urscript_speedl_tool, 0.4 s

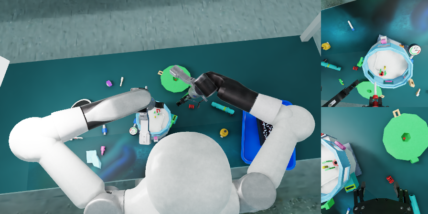R 102 1101 469, -25 95 20, 71 4 70, 69. L -29 1000 386, 21 94 26, -98 20 9, 12. Camera 1260, -1 93 36, 100 1 0

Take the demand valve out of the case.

speedl(in_tool([0.000, 0.000, 0.000, 0.00, 0.00, 0.00]), a=5) # right
rq_move(0) # right
speedl(in_tool([0.061, -0.003, -0.068, 0.04, 0.31, -0.63]), a=5) # left
rq_move(255) # left
